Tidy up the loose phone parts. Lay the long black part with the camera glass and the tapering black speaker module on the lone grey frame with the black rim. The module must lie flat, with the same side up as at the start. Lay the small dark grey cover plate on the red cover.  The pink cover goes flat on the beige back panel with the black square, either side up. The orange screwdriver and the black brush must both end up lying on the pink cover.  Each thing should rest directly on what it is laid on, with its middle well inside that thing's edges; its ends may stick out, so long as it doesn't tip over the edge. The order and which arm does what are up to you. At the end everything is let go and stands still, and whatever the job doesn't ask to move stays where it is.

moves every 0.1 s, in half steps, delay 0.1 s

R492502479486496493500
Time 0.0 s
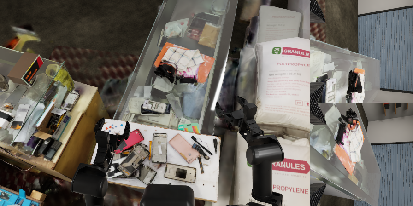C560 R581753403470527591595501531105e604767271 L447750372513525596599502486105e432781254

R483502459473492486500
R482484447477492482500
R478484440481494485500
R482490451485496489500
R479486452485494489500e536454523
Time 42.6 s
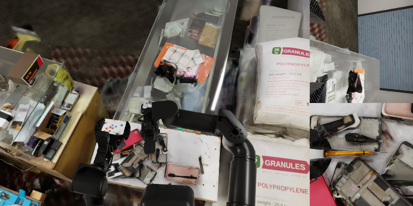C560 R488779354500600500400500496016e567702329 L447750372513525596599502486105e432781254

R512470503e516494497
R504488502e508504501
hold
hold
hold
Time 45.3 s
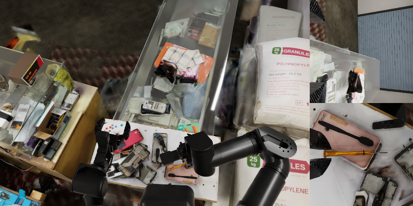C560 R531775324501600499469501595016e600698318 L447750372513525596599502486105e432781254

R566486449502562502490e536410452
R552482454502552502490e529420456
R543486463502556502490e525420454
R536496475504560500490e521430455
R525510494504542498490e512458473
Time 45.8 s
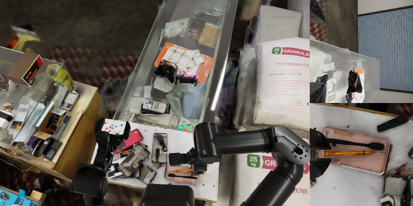C560 R540776315499600499501501600016e604685312 L447750372513525596599502486105e432781254

R516522507502514498490
R504522500
R502518496e494494502
R502512500e492486499
R502508500
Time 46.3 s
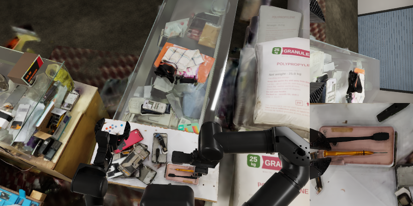C560 R542780315499600500513500599016e606681309 L447750372513525596599502486105e432781254

R500504500500500498514
R500502500500500498508
R500500502500500500506
hold
hold
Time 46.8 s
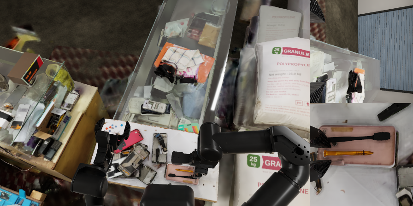C560 R542780315500600500512500599022e605680309 L447750372513525596599502486105e432781254

hold
R500486500
R500472500
R500478504
R500492504e496484494
Re496488496
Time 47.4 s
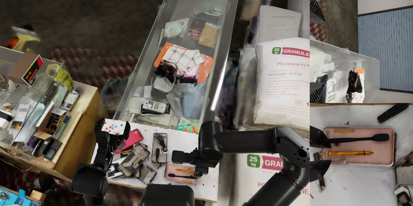C560 R542777315500600500513500599023e605678308 L447750372513525596599502486105e432781254

hold
hold
hold
R483490491500486500500 L496476498
R463480481500474500500 L494452498
R446484474500472500506 L473434492
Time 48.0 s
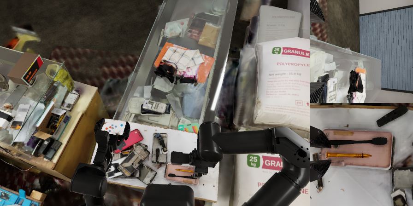C560 R540776314500600500506500600023e602675308 L446748371513527595599502486105e431781256

R438494471500476500506 L455440487
R442498472500480500500e434468519 L443454486e400464523
R442498474500480500500e433470517 L429472481e397464486
R442498472500478498500 L416480474e402466449
R442498474500480500500 L411494477500494500500
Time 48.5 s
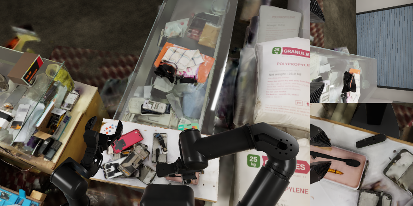C560 R525774307500600500486500599028e587669314 L437737367515524596599502484105e418776262

R444500474500482502500 L443506480
R450502474500482502500 L459506485
R457502479500484500500 L469504490e458474449
R465502483500488500500 L475502492e454468448
R473502488500492500500 L480510493
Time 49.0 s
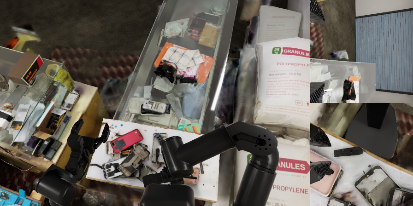C560 R513775301500600500470500595028e572667317 L425736364514524596599502486105e407771249

R481506491500492500500 L490506495
R482508493500490502500e485520515 L496502498e477482482
R484510493498490502500e487524515 Le473478480
R486510493498492500500 L498506500
R488508493500492500500
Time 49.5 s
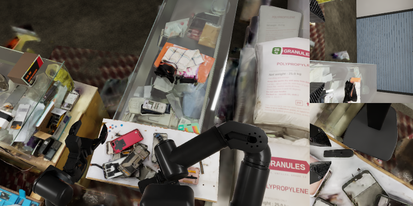C560 R509777299500600500462500593028e567670319 L424737363513524596599502486105e401767242

R488508493500492500500
R490508493500492500500 Le485488491
R494504496 Le485488491
L500504498
hold
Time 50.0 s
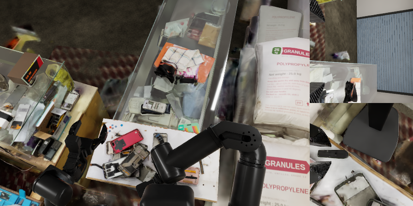C560 R506778298500600501457499590028e563671320 L424737363513525596599502486105e400765241

hold
hold
R496514498
R492526497
R496526500
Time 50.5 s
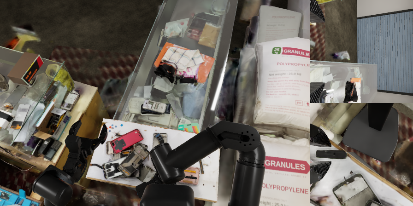C560 R506780298500600501457499590028e563672320 L424737363513525596599502486105e400765241

R500520500
R500514502e499522510
R500510502e501522510
R498504500498500500471
R498504500498500502471
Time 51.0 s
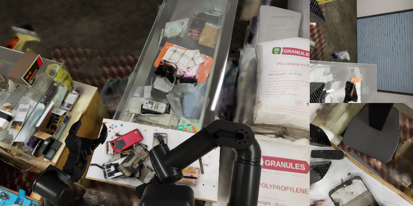C560 R506783297501600500457500590024e561676322 L423737363513525596599502486105e400765241

R493504508502500502480
R493502508502500502483
R495502508502500502483
R495502508502502502483
R495492508
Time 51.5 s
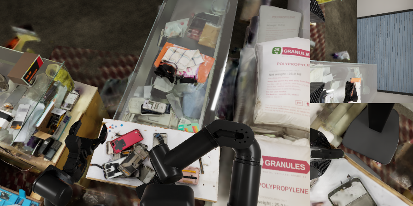C560 R506783297501600499457501590017e561676322 L423737363513525596599502486105e400765241

R496484506
R498468504
R500456504
R498470506
R496490506
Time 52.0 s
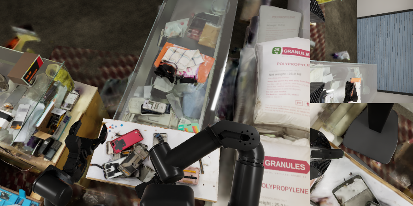C560 R506777297500600499457501590017e563673321 L423737363513525596599502486105e400765241

R500498504
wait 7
R491482513502494502490
R491482513502494502490e504508504 Le498498502
R483474517500494502490
R473482534500492502490
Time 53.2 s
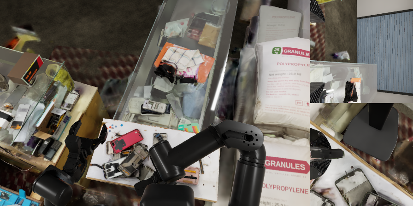C560 R505774300500600501454499589017e564673321 L423737363513525596599502486105e400765241

R458488553502492504490e496500500
R462496549498494502490e492488493
R466500556500494500490
R464504555502492500490
R464504550500492500490
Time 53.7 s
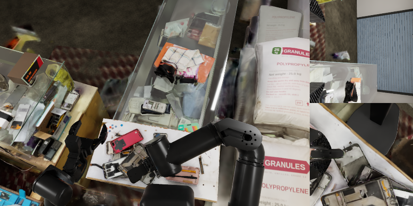C560 R494771314497600502448497585017e563673321 L423737363513525596599502486105e400765241

R466504552500494500490
R466504558502494502490
R466506556500494500490
R466506556500494500490
R464504559502492500490
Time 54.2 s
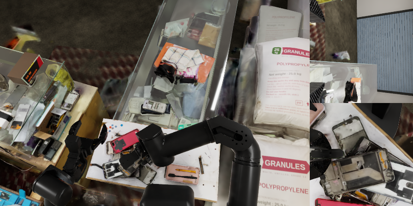C560 R484771328496600502442496581017e559674321 L423737363513525596599502486105e400765241

R466504556500494500490
R464504555500494500490e477524508
R464504559502492502490e477530512
R462508551500494502490
R464508553500494500490
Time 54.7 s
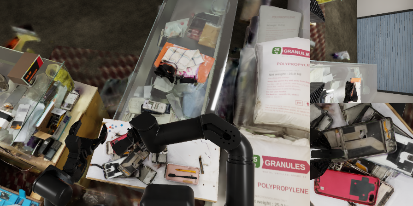C560 R475770344494600503436494577017e553678323 L423737363513525596599502486105e400765241

R462510555500492502490
R462512547498494504490
R472512520e496594522
R475522506494496504490e497596516
R477526512498492504490
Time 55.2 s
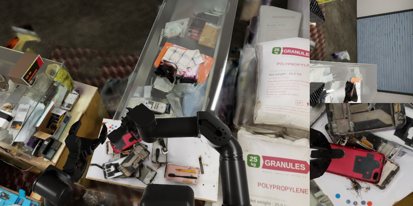C560 R468771357494600505432492573017e550695327 L423737363513525596599502486105e400765241

R477532506494494504490
R486518503
R490518495
R492518495
R494516494
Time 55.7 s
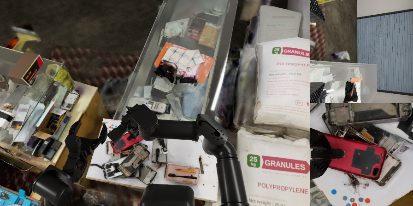C560 R465776360491599504430491571017e550709328 L423737363513525596599502486105e400765241

R494510496
R494504496500498498514
R494504498500498498509
R494504496498500498506
R496502496
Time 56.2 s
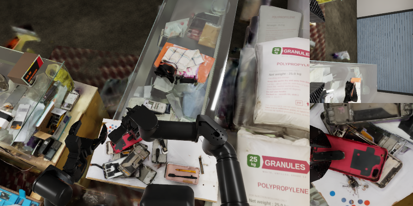C560 R465777360491599504430491570024e550711328 L423737363513525596599502486105e400765241

R496502496
R496502498
R496488498
R498474498
R498476502
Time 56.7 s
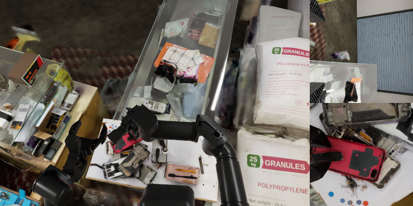C560 R465776359491600503430491571024e549711328 L423737363513525596599502486105e400765241

R498490502
hold
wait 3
R500480500500500500500
R502460500
R506434504
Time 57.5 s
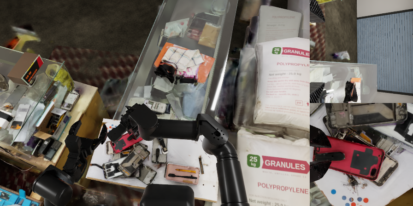C560 R465772359491600503430492571024e550708328 L423737363513525596599502486105e400765241

R514422507
R527440512
R535464513
R535480511e534470501
R527484508e528468498
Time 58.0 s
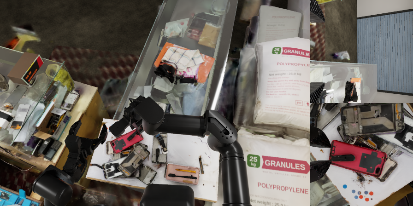C560 R470759360491600503430492571024e554701328 L423737363513525596599502486105e400765241

R519490509
R516498507
R516502505
R520500507
R518500505
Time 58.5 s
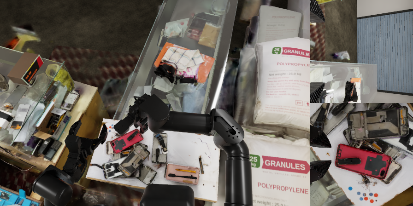C560 R475757361491600503430491571024e559697328 L423737363513525596599502486105e400765241

R516502505
R516502505e514484497
R512502505e510484497
R509498509
R504500504
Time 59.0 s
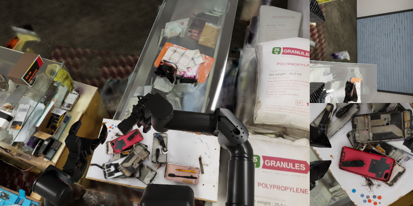C560 R478757361491600503430491571024e562695328 L423737363513525596599502486105e400765241

hold
hold
hold
hold
hold
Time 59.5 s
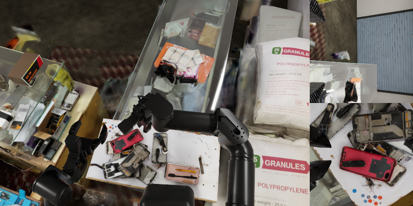C560 R478757362491600503430491571024e562695328 L423737363513525596599502486105e400765241

hold
hold
hold
hold
hold
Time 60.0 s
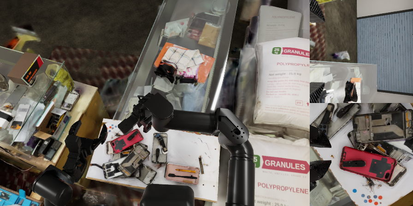C560 R478757362491600503430491571024e562695328 L423737363513525596599502486105e400765241

hold
hold
hold
hold
hold
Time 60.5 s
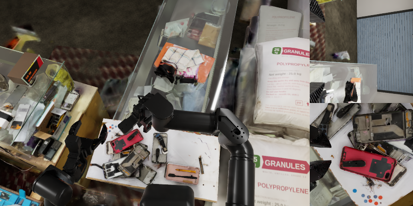C560 R478757362491600503430491571024e562695328 L423737363513525596599502486105e400765241

done
